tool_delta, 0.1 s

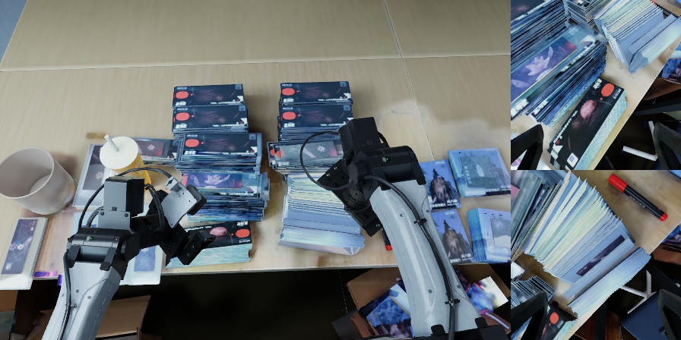R 189 671 278, 7 98 20, 65 11 -75, 98. L -134 686 242, 55 74 40, 66 -9 -74, 98. Camera 881, -1 88 47, 100 1 0

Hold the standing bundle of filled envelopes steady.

R486497527491492529500 L519523537483513526500
